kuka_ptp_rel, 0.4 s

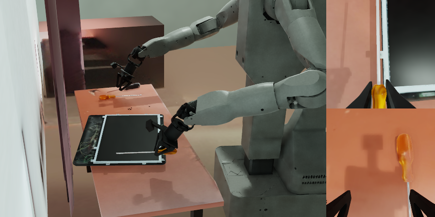R joints -35 -48 51 73 -69 -40 -2, 709 -335 82, 53 24 -82, 22 -96 -14, 74. L joints 0 64 -26 -99 82 34 -16, 541 417 89, 55 -15 -82, -5 -99 15, 17. Torso joints -485. Base. Camera 606 1826 877, -6 -92 -39, -100 6 0

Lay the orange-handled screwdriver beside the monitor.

R: PTP_REL {A1 -3.03, A2 -0.74, A3 3.34, A4 -1.72, A5 1.82, A6 0.87, A7 0.12}
R: GRIP(74.4)
L: PTP_REL {A1 -0.41, A2 1.27, A3 -0.52, A4 0.16, A5 -2.48, A6 -0.41, A7 -0.86}
L: GRIP(0.0)
